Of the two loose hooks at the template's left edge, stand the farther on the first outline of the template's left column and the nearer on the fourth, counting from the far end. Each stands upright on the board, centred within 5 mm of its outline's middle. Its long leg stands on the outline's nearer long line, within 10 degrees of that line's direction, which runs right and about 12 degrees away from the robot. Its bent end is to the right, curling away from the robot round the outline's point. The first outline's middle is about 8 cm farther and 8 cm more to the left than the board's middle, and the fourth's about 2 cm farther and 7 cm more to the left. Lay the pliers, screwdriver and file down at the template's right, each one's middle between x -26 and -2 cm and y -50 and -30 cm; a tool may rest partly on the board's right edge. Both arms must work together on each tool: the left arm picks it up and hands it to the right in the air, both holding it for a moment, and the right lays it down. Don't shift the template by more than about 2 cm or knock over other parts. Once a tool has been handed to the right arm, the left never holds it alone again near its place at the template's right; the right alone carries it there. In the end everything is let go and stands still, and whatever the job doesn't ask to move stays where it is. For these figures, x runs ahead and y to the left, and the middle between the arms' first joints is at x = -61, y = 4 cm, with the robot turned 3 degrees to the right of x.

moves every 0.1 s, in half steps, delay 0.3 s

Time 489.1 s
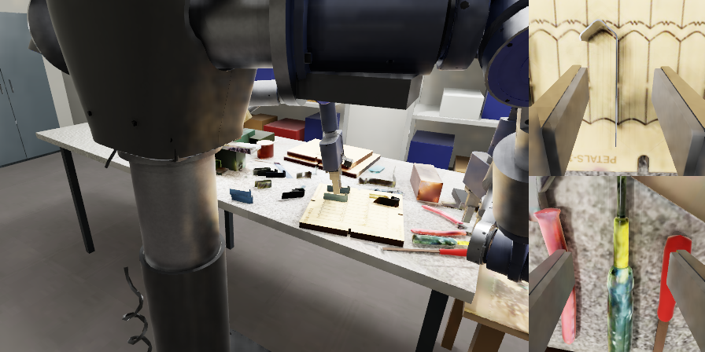C524 R634614428495600503489503401047e599584365 L561614482519598493466500406037e459545494

L501490502
hold
hold
hold
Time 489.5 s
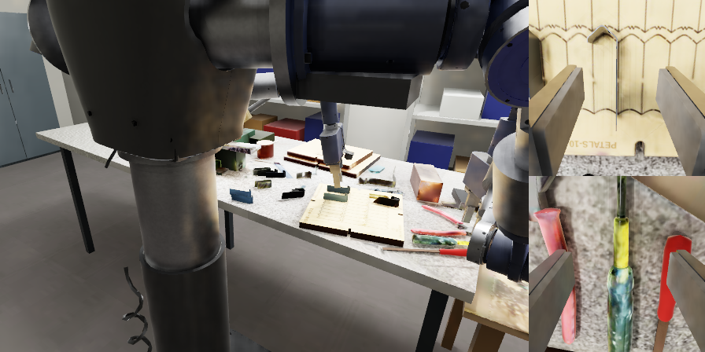C524 R634614428495600503489503401047e599584365 L561609482520598493466500406037e459542496

hold
hold
hold
hold
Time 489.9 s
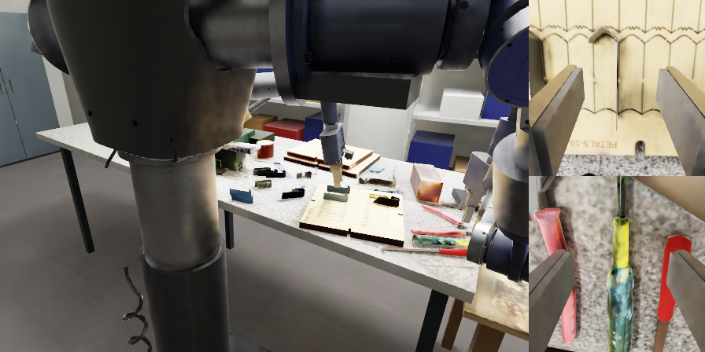C524 R634614428495600503489503401047e599584365 L561609482520598493466500406037e459542496

hold
hold
hold
hold
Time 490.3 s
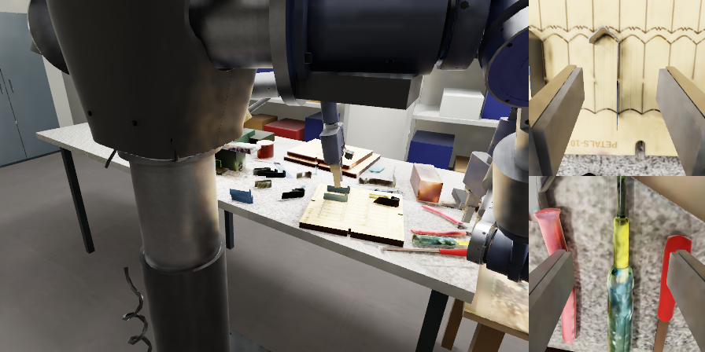C524 R634614428495600503489503401047e599584365 L561609482520598493466500406037e459542496

hold
hold
hold
hold
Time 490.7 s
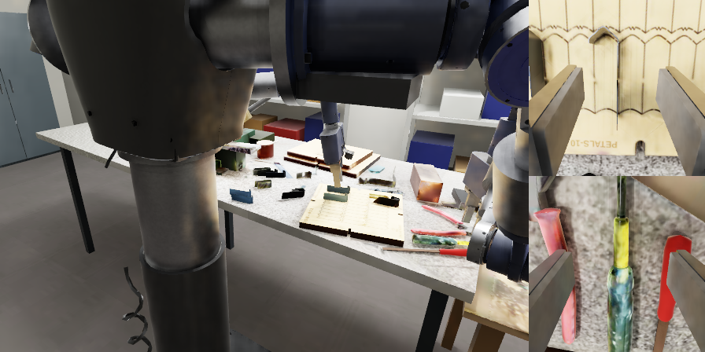C524 R634614428495600503489503401047e599584365 L561609482520598493466500406037e459542496

done
